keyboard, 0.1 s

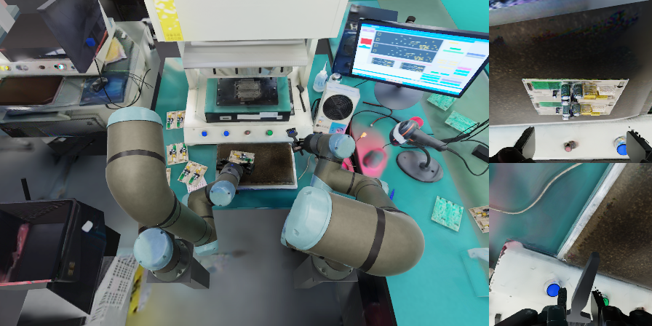R 202 946 624, -27 78 57, -90 -1 -43, 26. L -49 999 575, 14 62 78, -98 0 18, 88. Camera 1090, -2 87 49, 100 2 0

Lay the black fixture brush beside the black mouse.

R> d19 f16 s10 q1 x26
